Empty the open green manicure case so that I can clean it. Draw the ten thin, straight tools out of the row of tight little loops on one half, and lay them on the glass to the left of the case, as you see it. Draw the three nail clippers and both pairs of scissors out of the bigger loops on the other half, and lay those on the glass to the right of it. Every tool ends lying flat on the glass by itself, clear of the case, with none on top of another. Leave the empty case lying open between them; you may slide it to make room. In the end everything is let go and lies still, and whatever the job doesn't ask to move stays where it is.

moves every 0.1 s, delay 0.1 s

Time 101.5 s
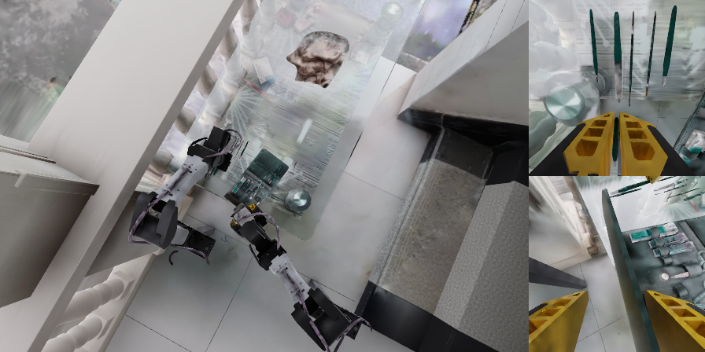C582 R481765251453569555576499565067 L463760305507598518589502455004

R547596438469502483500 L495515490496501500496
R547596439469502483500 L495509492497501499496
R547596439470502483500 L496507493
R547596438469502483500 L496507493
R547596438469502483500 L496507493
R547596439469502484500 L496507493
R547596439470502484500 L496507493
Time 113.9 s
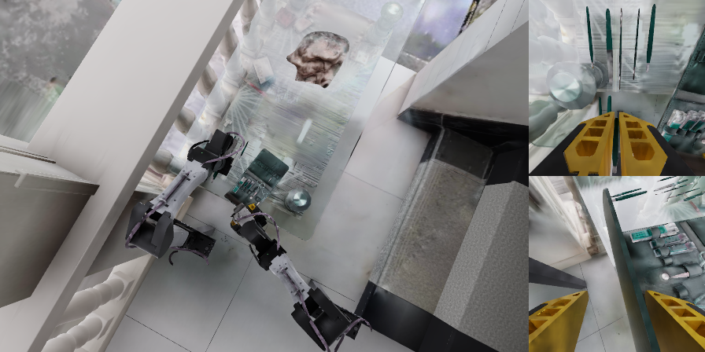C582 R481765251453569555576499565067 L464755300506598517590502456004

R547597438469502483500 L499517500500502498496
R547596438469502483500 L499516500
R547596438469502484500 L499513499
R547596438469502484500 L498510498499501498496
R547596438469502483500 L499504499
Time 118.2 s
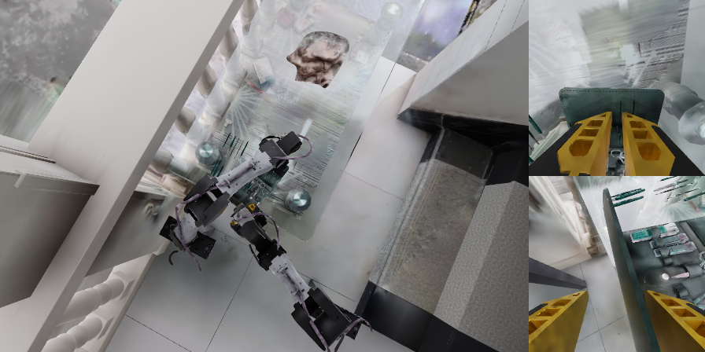C582 R481765251453569555576499565067 L514760300506600507579500439011

R547596438469502484500 L502495501
R547596438469502483500 L502495501
R548597438469502483500 L502495501
R547596438469502483500 L502495501
R547596438469502484500 L502495501
R547596438469503484500 L502495501
R547597438469502483500 L502495501
R548596438469502483500 L502495501
R547596438469502483500 L502496501
R547596438469502484500 L502496501
R547596438469502484500 L502496501
R547597438469502483500 L502496501
R548596438469502483500 L502496501
R548596438469502483500 L502496501
R547596438469502483500 L502496501
R547596438469502483500 L502496501
R547596438469502484500 L501496501
R547596438469502484500 L501496501
R547596438469502483500 L501496501
R547596438469502483500 L501496501
R547596438469502484500 L501496501
R548596438469503483500 L506498503500501499500
R548597438469502483500 L510500504499501498500
R547596438469502483500 L510506504
R547596438469502483500 L505516501
R548596439469503484500 L499525497496501503500
R547596438469503484500 L494529492494501505500
R547596438469502483500 L493526492494501505500
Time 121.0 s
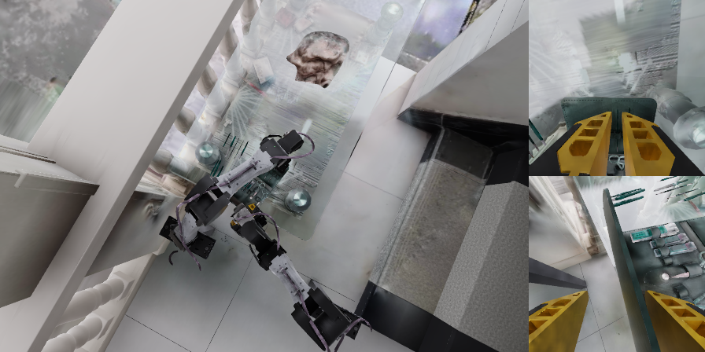C582 R481765251453569555576499565067 L517759303509599510579499439011

R548596438469502483500 L494522492494501504500
R548596438469502483500 L495518493495500504500
R547596438469502483500 L495518493495500504500
R547596438469502483500 L495517494496501503500
R547596438469502483500 L496516494496501503500
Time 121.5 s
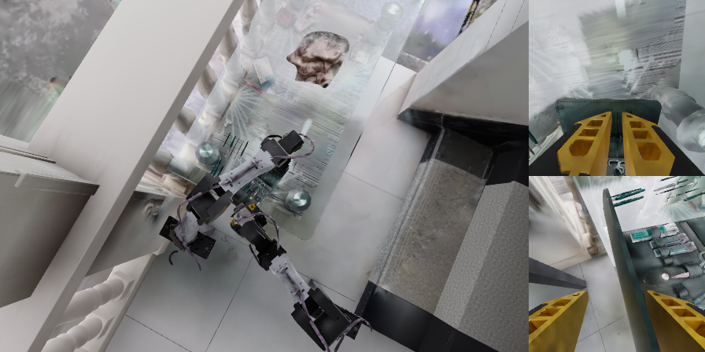C582 R481765251453569555576499565067 L516761302507599508579499439011

R547596438469502483500 L495516494496501503500
R547596439469502484500 L495516494496501503500
R547596438469502484500 L495516494496501503500
R547596438469502483500 L495516493496500503500
R548597438469502483500 L495516494496500503500
R548596438469502483500 L496514494496500503500
R547596438469502483500 L497512495497501503500
R547596438469502483500 L497511496497501502500
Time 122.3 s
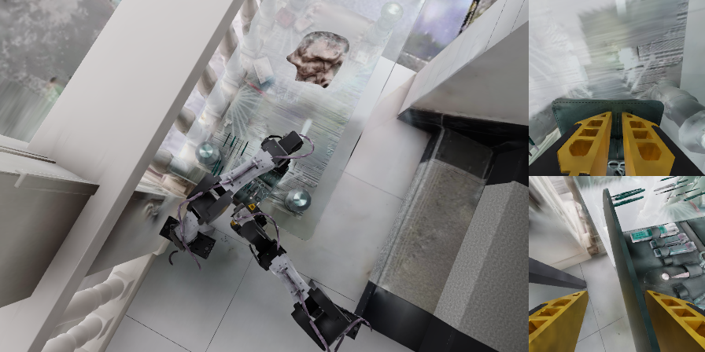C582 R481765251453569555576499565067 L516763301507599508579499439011

R547596439469502483500 L497511496497500502500
R547596438469502483500 L497510496497500502500
R547596438469502484500 L497510496497500502500
R548596439469502484500 L497510496497500502500
R548596438469502483500 L497510496497500502500
R548596438469502483500 L497510496497500502500
R547596438469502483500 L496510496497500502500
R548596438469502483500 L496510496497500502500
R547596438469502484500 L496509497498500502500
R547596438469503484500 L496509497498500502500
R548596438469502483500 L496508497498500502500
R548596438469502483500 L497508497498500502500
R548596438469502483500 L497508497498500502500
R547596438469502483500 L494513496498500504500
R547596438469502483500 L490518496497500506500
R547596438469502483500 L490518496497500506500
R548596439469503483500 L491517495497500505500
R547596439469502484500 L491517495497500505500
R548596438469502483500 L491517495497500506500
R548596438469502483500 L491517495497500506500
R547596438469502483500 L491517495497500505500
R547596438469502483500 L491517495497500505500
R547596439469502484500 L491517495497500505500
R547596438469502484500 L488518492495500506500
R548596438469502483500 L484518489494500507500
R548597438469502483500 L484518489494500507489
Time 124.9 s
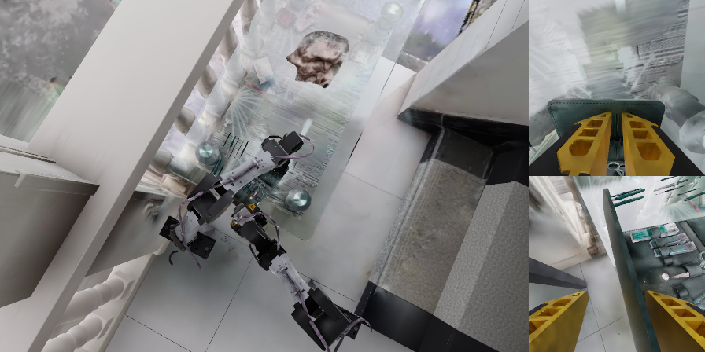C582 R481765251453569555576499565067 L516763301507600507579499439011

R548597438469502483500 L486518490495500506489
R547596438469502483500 L486518491495500506500
R547596438469502483500 L486518490495500506500
R547596438469502483500 L486518490494500506500
R548596438469502483500 L488512495496500505500
R548596439469503484500 L491506500498499503500
R547596438469502484500 L494498507500498501500
R547596438469502483500 L497490513502498499500
R548596438469503483500 L505488520504499498500
R548596438469502483500 L512487527505499497500
R547596438469502483500 L518489536506499496500
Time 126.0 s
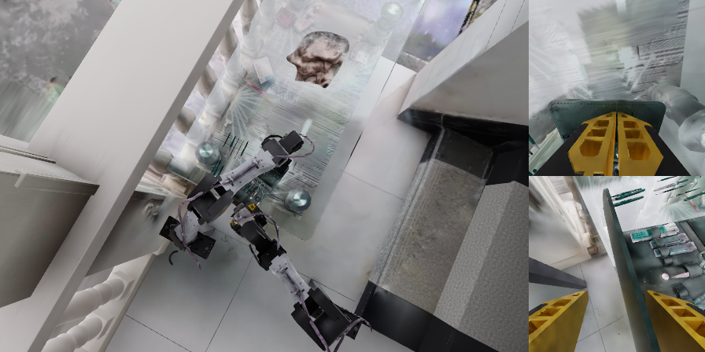C582 R481765251453569555576499565067 L516762302506600507579499439000

R547596439469502483500 L521492541507499496500
R548596439469503483500 L514487534506499497500
R547596438469502484500 L507483525504499499500
R547596439469502484500 L498470515
R548597438469502483500 L495459512503499500500
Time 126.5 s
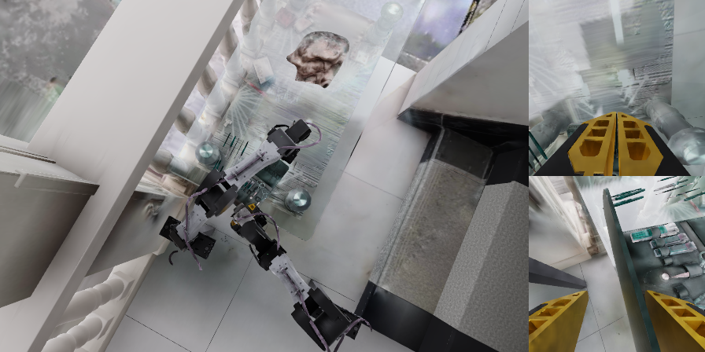C582 R481765251453569555576499565067 L524757312512599512580498440000

R548596438469502483500 L480463507503498500500
R547596438469502483500 L467471503503497500500
R547596438469502484500 L441478493501495501500
R547596439469502484500 L428479489502494500500
R548596438469503483500 L420480484501493501500
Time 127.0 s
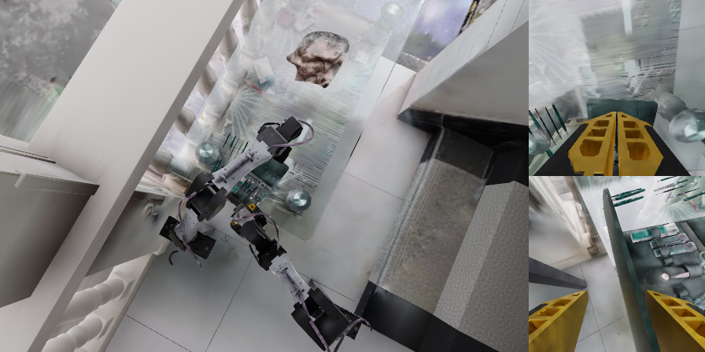C582 R481765251453569555576499565067 L515750310509599511582499442000

R548596438469502483500 L419483482501494501500
R547596438469502483500 L421488481500494501500
R547596438469502483500 L421490480500494501500
R547596438469503484500 L434496484500496500500
R547596439469502484500 L447501487501498500500
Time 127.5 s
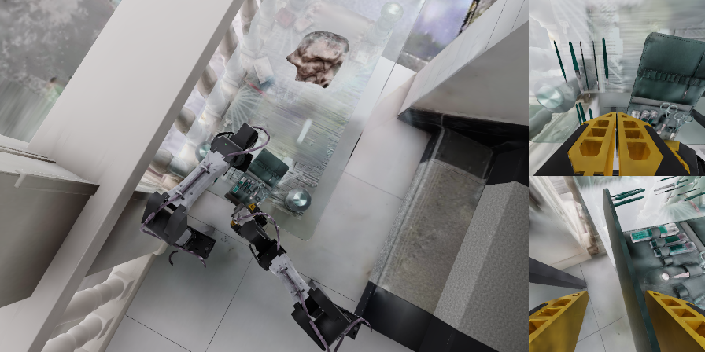C582 R481765251453569555576499565067 L478746299504599509589500454000

R548596438469502483500 L468516492
R548596438469502483500 L481530494
R548596438469502483500 L490532496
R548596439469503483500 L492528495
R547596438469502483500 L494525497
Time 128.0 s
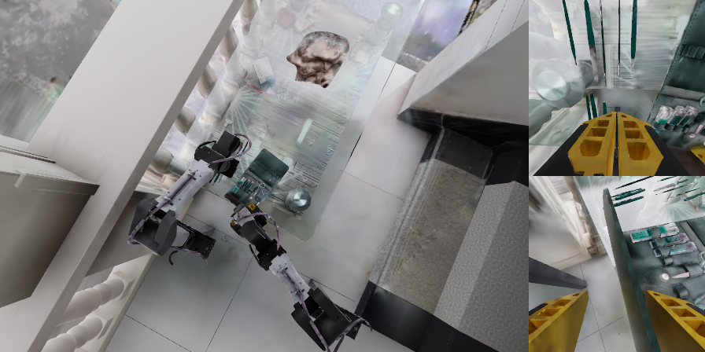C582 R481765251453569555576499565067 L468754297505599512589501455000

R548596439469502484500 L494525497497500501500
R548596439469503483500 L493523495496500501500
R547596438469503483500 L492520494496499502500
R547596438469502483500 L493513495497499501500
R548596439469502484500 L494508497
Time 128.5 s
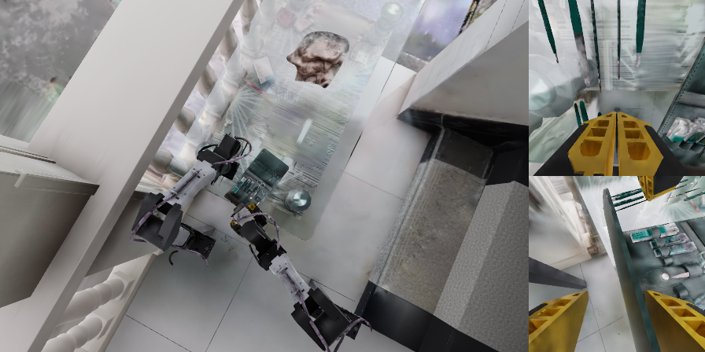C582 R481765251453569555576499565067 L468762296505599511589501454000

R547596439469502484500 L495505499
R547596438469502483500 L495504500
R547596438469502483500 L495504499
R547596438469502483500 L495504499
R548596439469503483500 L495504499
R548596438469502483500 L495504499
R547596439469502484500 L495504499
R547596439469502484500 L497503499
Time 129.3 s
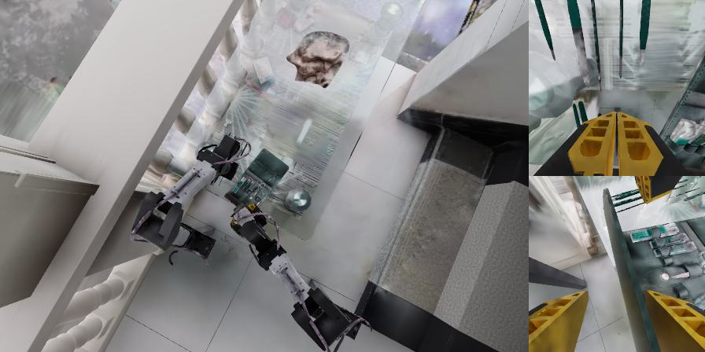C582 R481765251453569555576499565067 L467764296504599510589501455000

R548596438469502483500 L498502499
R548596438469502483500 L499502499
R548596438469502483500 L499502499
R548596439469502483500 L498502499
R547596438469502483500 L498502499
R547596438469503483500 L499502499
R547596439469503484500 L499502499
R548596439469503484500 L499502499
R548596438469502483500 L499502499
R548596438469502483500 L498502499
R548596439469502483500 L499502499
R547596438469502483500 L499502499
R547596438469502483500 L499501499
R548596439469503483500 L499501499
R547596439469502483500 L499501499
R548596438469502483500 L499501499499501501514
R547596439470502484500 L499501499499501501510
R548596439469503483500 L499501500500500501506
R548597438469502483500
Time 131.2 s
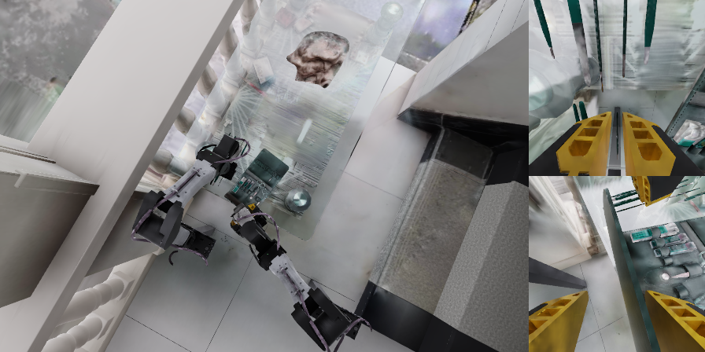C582 R481765251453569555576499565067 L466764296504600509589500455011

R548596438469502483500
R547596438469502483500
R547596439469502483500 L499491499
R548596439470503483500 L499483499
R547596439469502484500 L499461500501500499500
R548596438469502483500 L500440505504500498500
R548596438469502483500 L513434515509501495500
R548596438469502483500 L522441518510502494500
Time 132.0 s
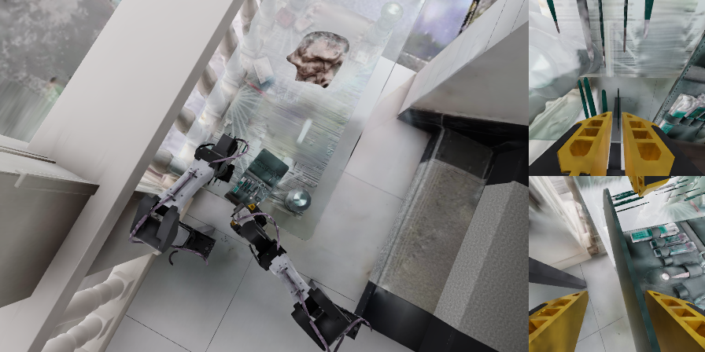C582 R481765251453569555576499565067 L464756292501600503589500455010

R547596438469502483500 L541463513507504496500
R547596439469502483500 L558477508505506497500
R547596439469503484500 L574487507503507498500
R548596439470503484500 L577492506501506499500
R548596438469502483500 L580492507502505499500
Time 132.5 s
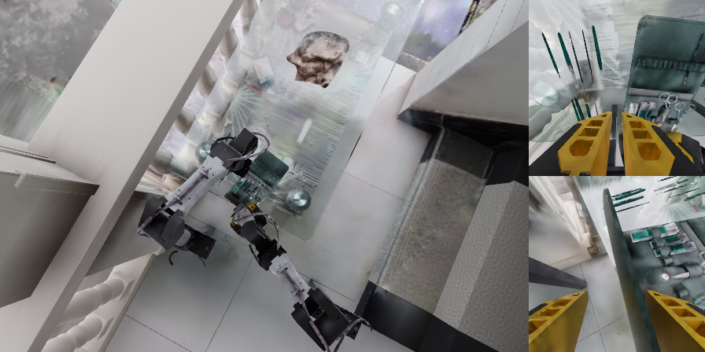C582 R481765251453569555576499565067 L484747296505600507584500446010

R548597438469502483500 L581491507503505498500
R548596438469502483500 L572492507503504498500
R548597438469502483500 L562494506503503498500
R548596439469503483500 L541506505503501499500
R548596438469502483500 L526517504503500498500
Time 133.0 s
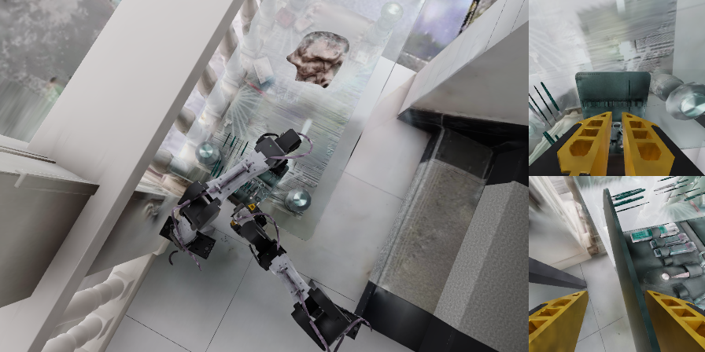C582 R481765251453569555576499565067 L512748298506600506579499438010

R547596439469502483500 L512521502
R547596438469502483500 L506521501
R547596439470503484500 L500519497
R548596439469503483500 L500515497
R548597438469502483500 L501508497
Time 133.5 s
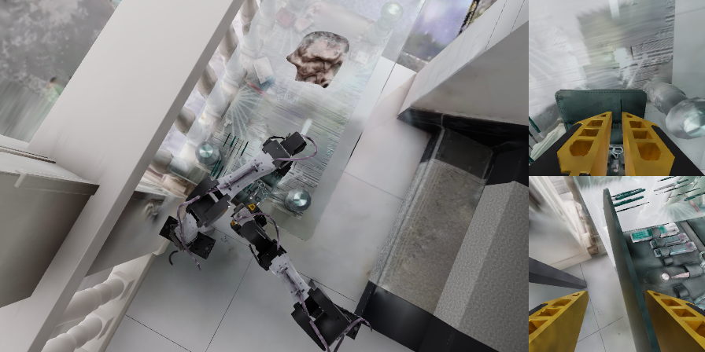C582 R481765251453569555576499565067 L518757299508599507578498438010

R548596439469502483500 L502503498
R548596439469502483500 L502500498
R547596439469502483500 L502500498
R547596439469502483500 L502500498
R547596439470502483500 L502500498
R547596439470503484500 L502500498
R548596438469502483500 L502500498
R548597438469502483500 L502500498
R548596438469502483500 L502500498
R548596438469502483500 L502500498
R547596438469502483500
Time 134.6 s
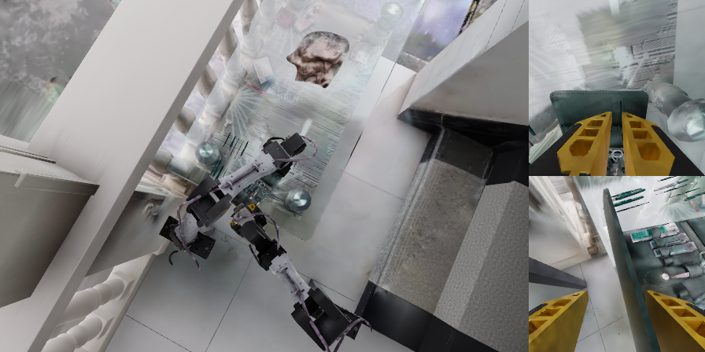C582 R481765251453569555576499565067 L518759299507599507578498438010

R548596439469503483500
R548596439469502483500
R548596439470502483500
R547596439470502483500
R548596438469502483500
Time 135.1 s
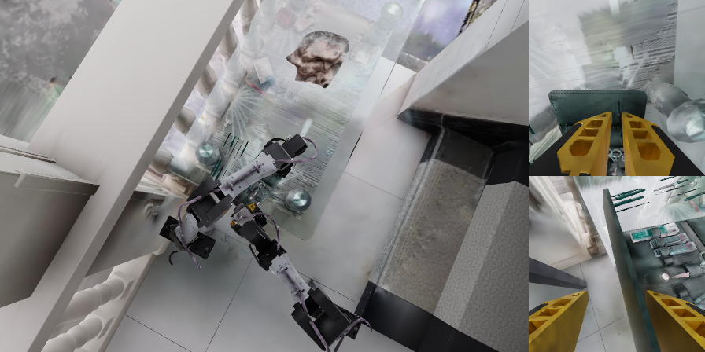C582 R481765251453569555576499565067 L518759298507599508578499438010

R548596438469503483500 L504504502
R548596439469503483500 L507507502499500499500
R548596439469502483500 L507512502
R547596438469502483500 L507511502
R547596439469502484500 L503511499498500499500
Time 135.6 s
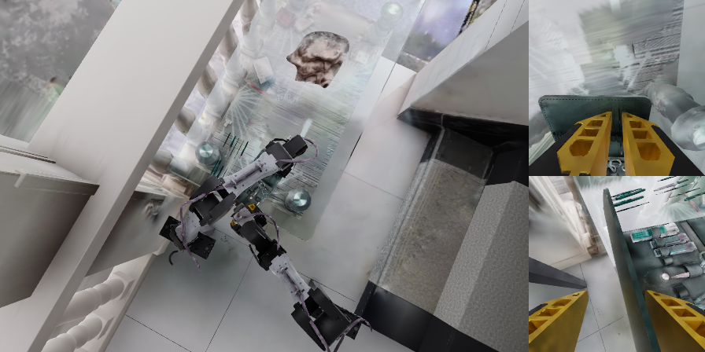C582 R481765251453569555576499565067 L519763299506600507579500438010

R548596439470503483500 L496515494496501502500
R548597438469503483500 L496513494496501503500
R548597438469503483500 L496513494496501502500
R548596439469502483500 L496513494496501502500
R548596439469502483500 L496513494496501502500
R547596439470502483500 L496513494496501502500
R547596439470502484500 L496513494496501502500
R548597438469502483500 L496513494496501502500
R548597438469502483500 L496512494496501502500
R548596439469503483500 L492511493496500503500
R548596438469502483500 L488509493496500504500
R548596439470502483500 L488509493496500504489
R548596439469503483500 L488509493496500504489
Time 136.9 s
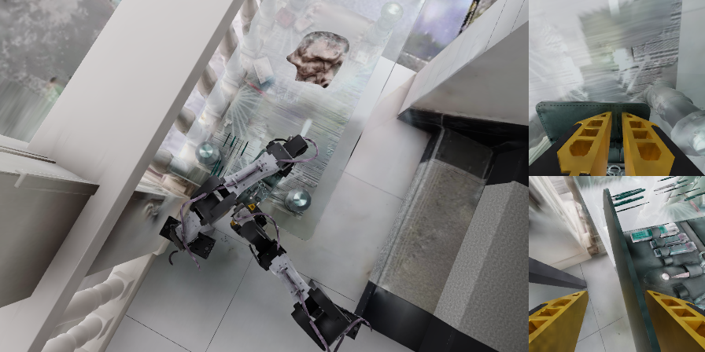C582 R481765251453569555576499565067 L519763299507599508579500438006

R548597438469502483500 L489509493496500504500
R547596438469502483500 L490508494496500504500
R548596439469502483500 L490508494496500503500
R548596439470502483500 L492503499498500502500
R548596439470502483500 L494498504499499501500
R548597438469502483500 L497492511501499499500
R548597438469503483500 L500486517503498498500
R548596438469502483500 L509486525504499497500
R548596439469502483500 L517486535506499495500
R548596439469502483500 L520487538507499495500
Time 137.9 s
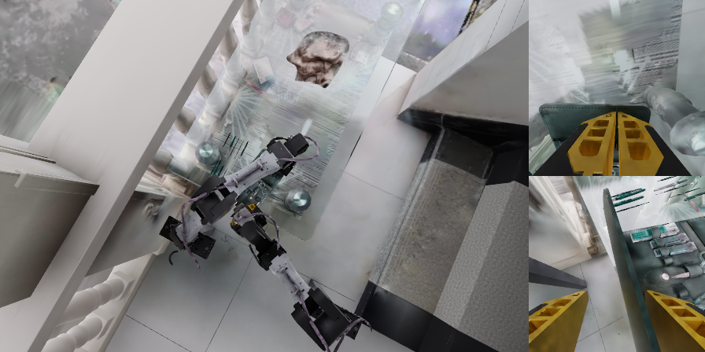C582 R481765251453569555576499565067 L520763300506599508579500439001

R547596439470503484500 L518488536506500496500
R548596439470503483500 L512476527505500496500
R548597438469502483500 L505465519504501497500
R548597438469502483500 L497455512503500497500
R548596439469502483500 L493451509504500497500
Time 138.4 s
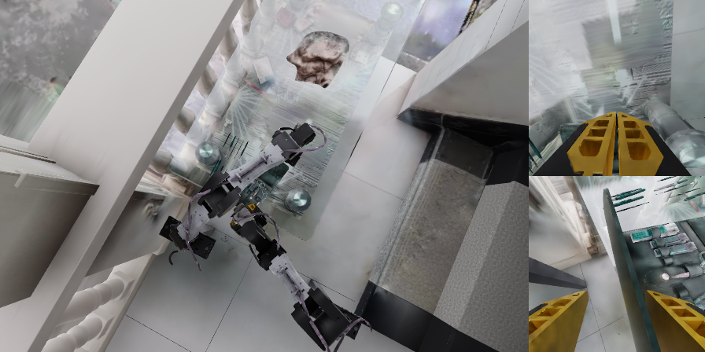C582 R481765251453569555576499565067 L526759310510599513580500440001

R548596439469502483500 L474460502503498497500
R548596439470502483500 L459462498503497496500
R548596439469503483500 L439464492502495497500
R548597438469502483500 L430469488502494497500
R548596438469502483500 L426476484501494498500
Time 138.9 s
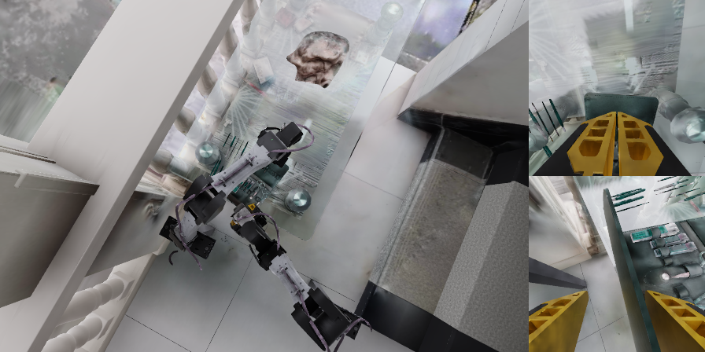C582 R481765251453569555576499565067 L514751307507599512582501443001

R548596438469502483500 L425481482500494499500
R548596439470502483500 L428483482500495498500
R548596439469502483500 L430484482500495498500
R548596438469503483500 L445491485500497497500
R547596439470502483500 L460498489501499497500
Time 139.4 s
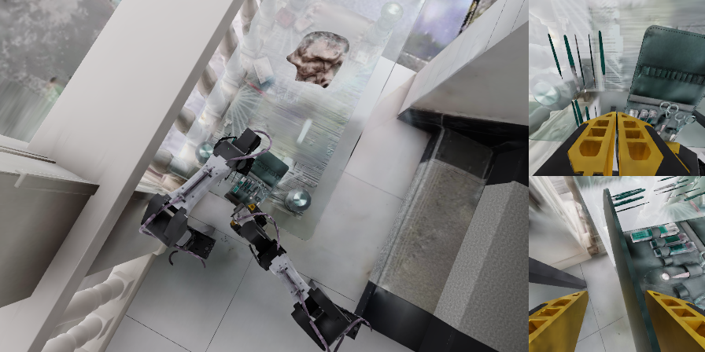C582 R481765251453569555576499565067 L479748297502599510589503454001

R548596439469502483500 L478515494501501497500
R548597438469503483500 L489526496500502497500
R547596439469503483500 L495525497500502497500
R548596439469502483500 L497521497
R548596439470503483500 L497519498
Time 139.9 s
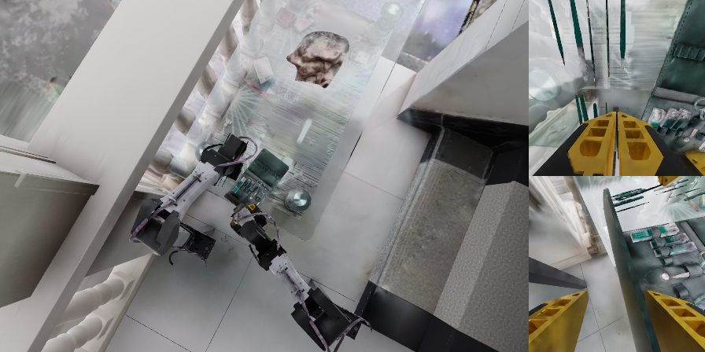C582 R481765251453569555576499565067 L472756295504599513589502455000

R547596439469503484500 L497519498
R548596438469502483500 L496517496497501499500
R548596438469502483500 L496514495497501499500
R548596439469503483500 L497508497
R547596439469502484500 L498503499
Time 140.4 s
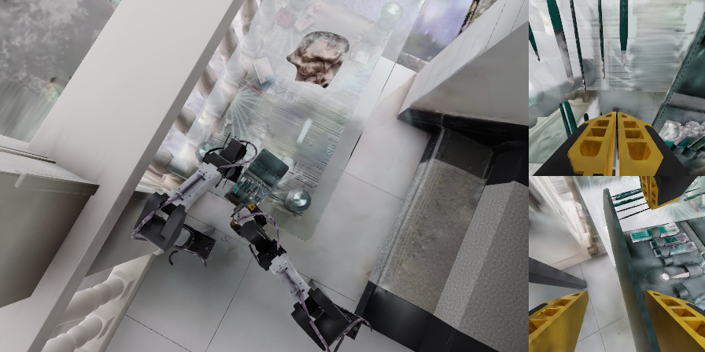C582 R481765251453569555576499565067 L471764294503599511589502455000

R548596439469502483500
R548596438469502483500
R548596439469503483500
R548596439469503483500
R548596439469502483500
R548596439470502484500
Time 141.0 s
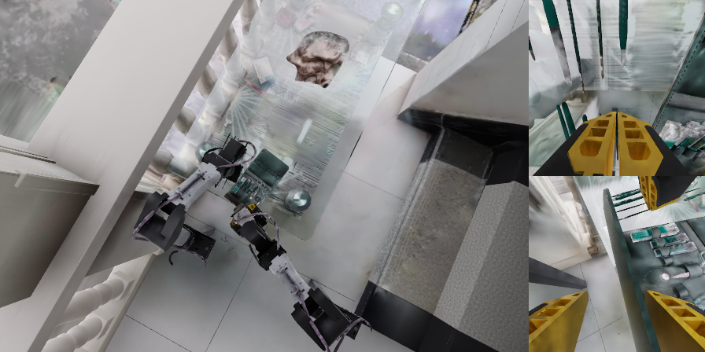C582 R481765251453569555576499565067 L471764294504599510589501455000

R548596439470503483500
R548597438469502483500
R548596438469502483500 L498500499499500500514
R548596439469503483500 L498500499499500500508
R548596439469503483500
R548596439470502484500
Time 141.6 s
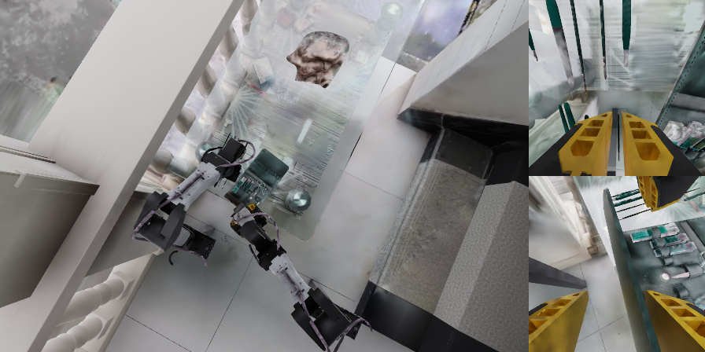C582 R481765251453569555576499565067 L471764294505599510589500455008

R548596439470502483500
R548597438469502483500
R548596438469503483500
R548596439469503483500 L499490499
R548596439469502483500 L498481499
R547596439469502483500 L499459501502500499500
R548596439470503483500 L503437508506500497500
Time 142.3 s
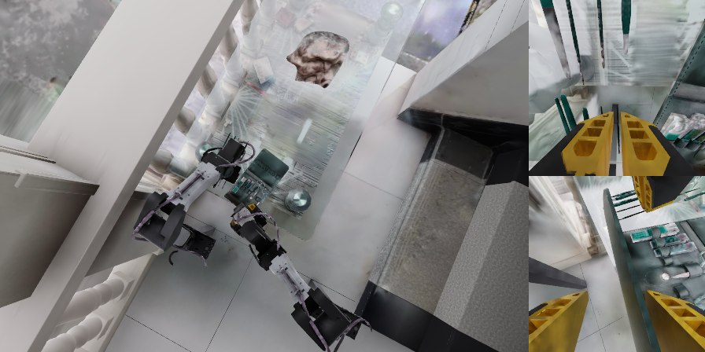C582 R481765251453569555576499565067 L469764291502600504589500454006

R548596439470503483500 L518433512509501495525
R548597438469502483500 L528443509509502495525
R548596438469502483500 L545466492505505498511
R548596439469502483500 L562479478502507500500
R548596439469503483500 L573487472500507501500
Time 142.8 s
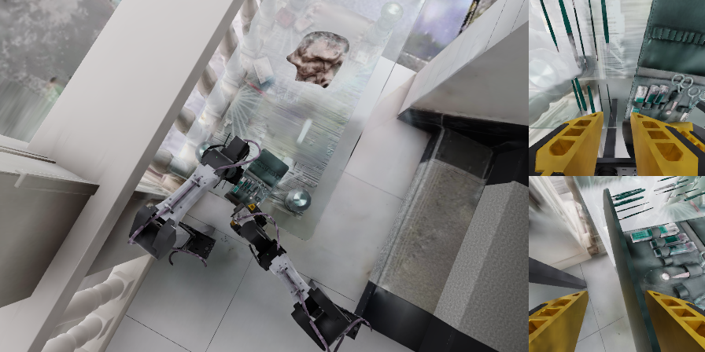C582 R481765251453569555576499565066 L476747288502600505586501449031

R548596439469503483500 L575491470498506502500
R548596439469502484500 L570492472499504502500
R548596439469502483500 L567492474500503501500
R548596438469502483500 L549504483
R548596439469503483500 L534516490501499498500
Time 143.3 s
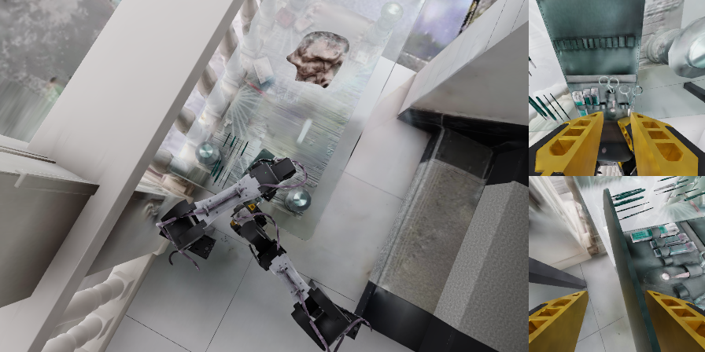C582 R481765251453569555576499565066 L504748274496600499577503436031

R548596439469503483500 L518522497501497498500
R548596439469503483500 L511523499501497498500
R548596439470503483500 L504520496
R548596439469502484500 L503516495
R548596439469502483500 L504508496
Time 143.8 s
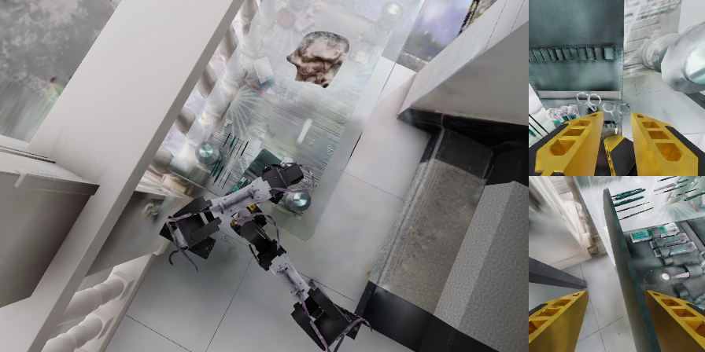C582 R481765251453569555576499565066 L508757273496600500578503437031

R548597438469502483500 L505502496
R548596438469502483500 L505500497
R548596439469503483500 L506500497
R548596439469503483500 L506500497
R548596439469503483500 L506500497
R548596439469502484500 L506500497
R548596439469502483500 L506500497
R548596438469503483500 L504499497
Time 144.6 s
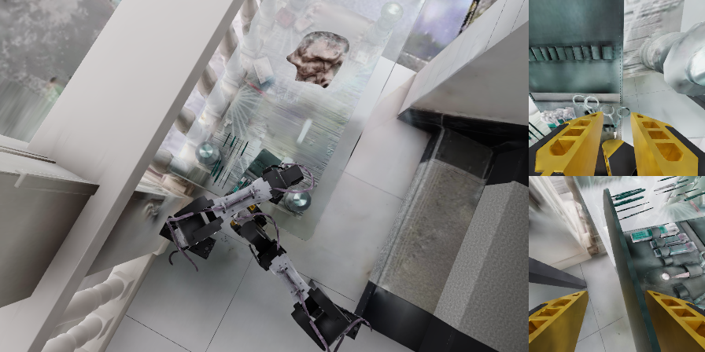C582 R481765251453569555576499565066 L509758272496600500578503437031

R548596439469503483500 L503499499
R548596439469503483500 L502499500
R548596439470503484500 L502499501
R547596439470502484500 L502499500
R548597438469503483500 L502499500
R548597438469503483500 L502499500
R548596439469503483500 L502499500
R548596439469502483500 L502499500
R548596439470502483500 L501499501
R548596439469502483500 L501499501
R548596439469503483500
R548596439469502483500
R548596439469502483500
R548596439470502483500
R547596439470502484500
R548596438469503483500
R548597438469503483500 L506500499498500498500
R548596439469502483500 L511502498496500497500
R548597438469502483500 L511506499497500498500
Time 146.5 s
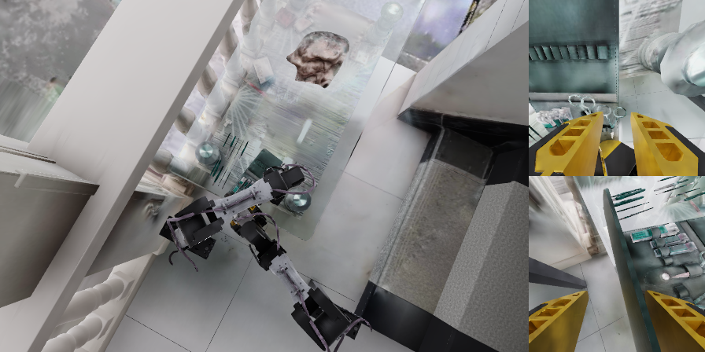C582 R481765251453569555576499565066 L510759272497600499578502438031

R548596439469503483500 L511508501
R548596439469502483500 L508509502
R548596439470502483500 L506510501
R548596439470502483500 L500510499499500500500
R548596439469503483500 L494512496497500503500
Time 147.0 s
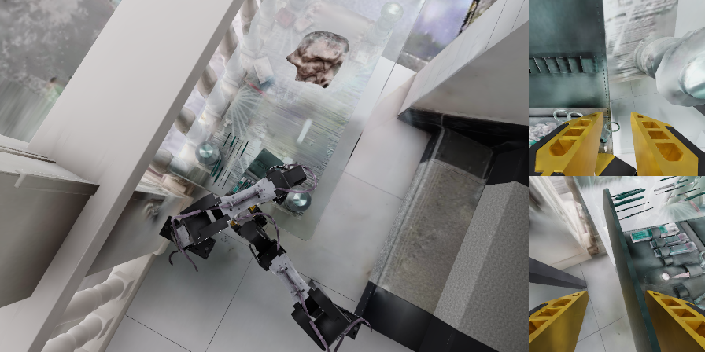C582 R481765251453569555576499565066 L513763272499600498578499438031

R548597439469503483500 L492511495497500504500
R548596439469502483500 L493509495498500503500
R548596439469502483500 L493509495498500503500
R548596439469502483500 L493509495498500503500
R548596438469503483500 L493509496498500503500
R548596439470503483500 L493509495498500503500
R548596439469503483500 L493508496498500503500
R548596438469502483500 L493508496498500503500
R548596439469502483500 L488507492497500503500
R548596439470503484500 L483505488496500504500
R548596438469503483500 L477504484495500504500
R548597438469503483500 L474501482494500504500
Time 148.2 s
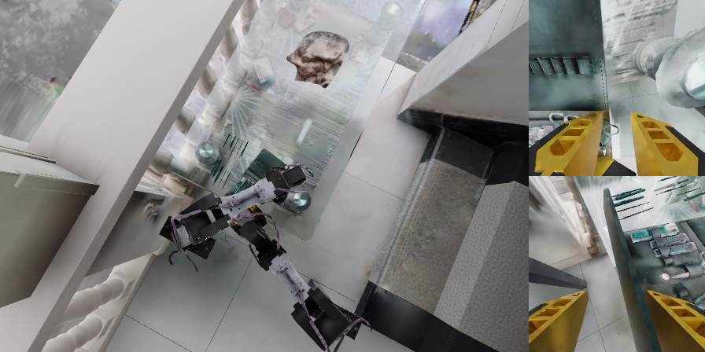C582 R481765251453569555576499565066 L513764272500600498578498438031

R548596438469502483500 L470500479492500505500
R548596439469503483500 L466500475491500506500
R548596439469503483500 L475500482493500505500
R548596439469503483500 L481500487494500504500
R548596439469503483500 L486500492496500504500
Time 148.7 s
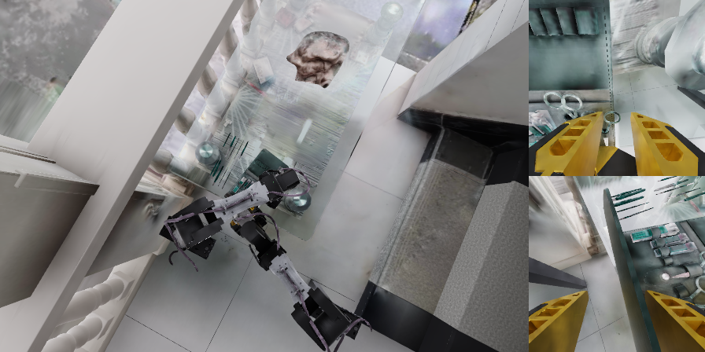C582 R481765251453569555576499565066 L508764267500600494578496438031

R548596439469503483500 L486500492496500504500
R548596439470503483500 L486500493496500504500
R548596439470503483500 L487500493496500503500
R548596439469503483500 L487500493497500503500
R548596439469503483500 L487500493497500503500
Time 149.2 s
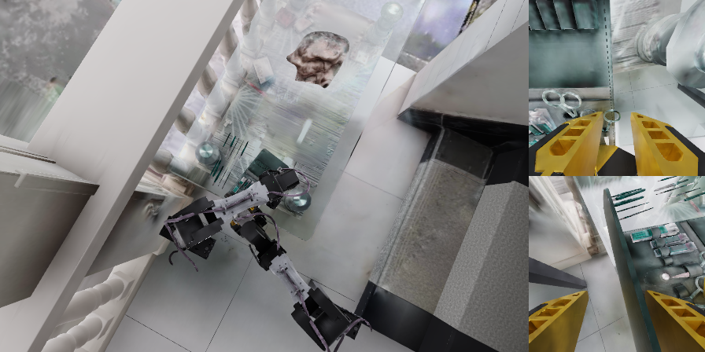C582 R481765251453569555576499565066 L507764267499600493578496438031

R548596439469503483500 L487500494497500503500
R548596439469503483500 L488500494497500503500
R548596439469503484500 L488500494497500503500
R548596439469503483500 L492497498499500503500
R548596438469502483500 L497494502501500503500
R548596439469503483500 L499492504502500503500
R548596439469503483500 L503491506503500502500
R548596439469503483500 L505491507504500500500
R548596439470503483500 L505492507504500500500
R548596439469503483500 L504492506504500499500
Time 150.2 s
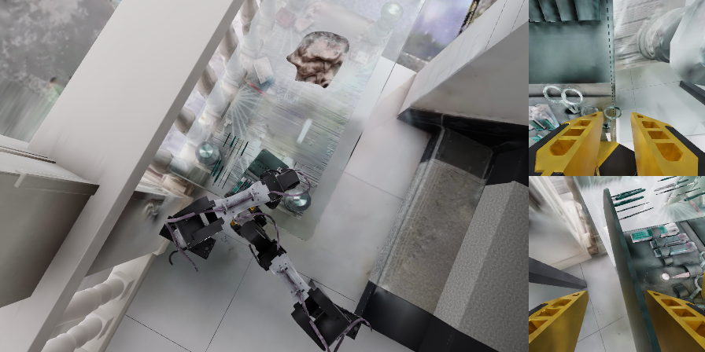C582 R481765251453569555576499565066 L506763266497600492579498438031

R548596439469503483500 L504492505503500499500
R548596439469502483500 L504492505503500499500
R548596439469502484500 L504492505503500499500
R548596439469503483500 L504492505503500499500
R548596438469502483500 L504492505503500499500
R548596439470502483500 L504492505503500499500
R548596439469503483500 L504493504
R548597439469503483500 L502494503
R548596439469502483500 L501496501
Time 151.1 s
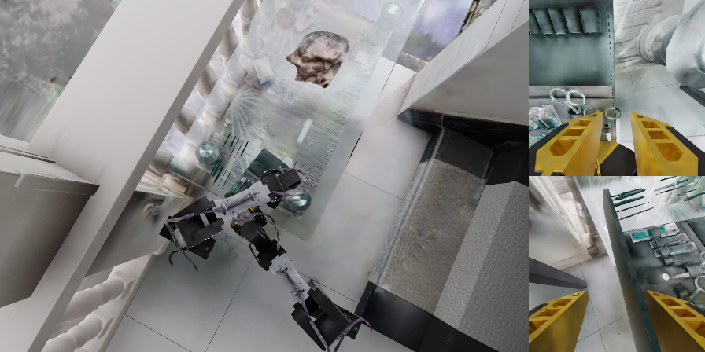C582 R481765251453569555576499565066 L507762268497600494579499438031

R548596439469502483500 L500496501
R548596439470503483500 L501496501
R548596439470503484500 L501496501
R548597439469503483500 L501496501
R548597438469502483500 L501497501
R548596439469503483500 L500497501
R548596439469503483500 L500497501
R548596439469502483500 L500497500
R548596439469502483500 L500497501
R548596439470503483500 L500497501
R548596439470503483500 L500497500
R548597439469502483500 L500497500
R548596439469503483500 L500497501
R548596439469502483500 L499489500
R548596439469503483500 L498482499
R548596439469503483500 L498473500501500498500
R548596439470503484500 L499465500502500495500
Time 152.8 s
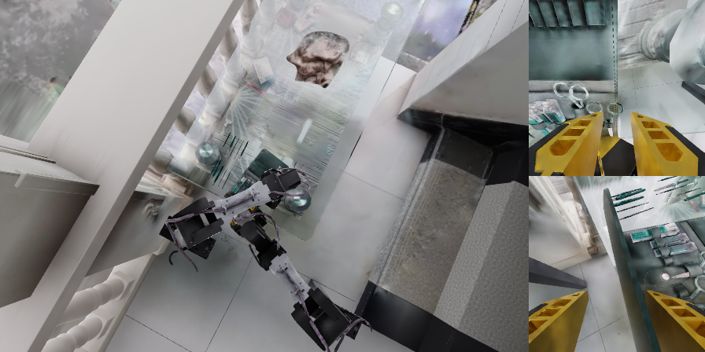C582 R481765251453569555576499565066 L506761267494600493579500438031

R548596439469503484500 L501473502503500494500
R548597438469502483500 L502485502503500494500
R548597439469502483500 L501498502502500497500
R548596439469502483500 L499504501
R548596439469502483500 L498508500
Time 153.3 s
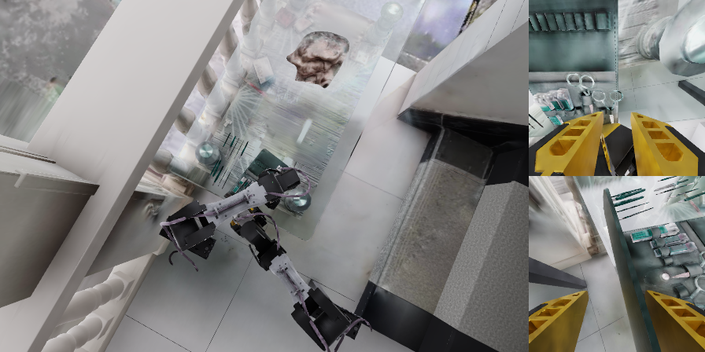C582 R481765251453569555576499565066 L506755267498600495579499438031

R548596439469503483500 L495511498
R548596439469502483500 L493510497
R548596439469503484500 L493507497
R548596439469503484500 L494505498
R548596438469502483500 L495505498
